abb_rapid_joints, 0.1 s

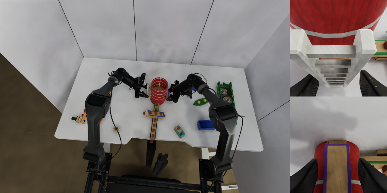R joints 19 118 -91 32 58 98, 395 -64 62, 3 50 -86, -100 7 0, 51. L joints -11 122 -92 -50 67 106, 402 70 71, -7 -72 -69, -100 9 0, 52. Camera -149 49 993, 49 3 -87, 7 -100 1
T_ROB_R: MoveAbsJ [19.0,118.3,-90.6,32.4,57.6,98.2], vmax, fine, tool0;
T_ROB_R: g_MoveTo 51.3;
T_ROB_L: MoveAbsJ [-11.0,121.7,-92.1,-49.7,67.0,106.3], vmax, fine, tool0;
T_ROB_L: g_MoveTo 51.9;

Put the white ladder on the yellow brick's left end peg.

T_ROB_R: MoveAbsJ [19.1,118.1,-90.6,31.8,57.5,98.7], vmax, fine, tool0;
T_ROB_R: g_MoveTo 55.8;
T_ROB_L: MoveAbsJ [-11.0,121.7,-92.3,-49.8,66.7,106.4], vmax, fine, tool0;
T_ROB_L: g_MoveTo 55.2;
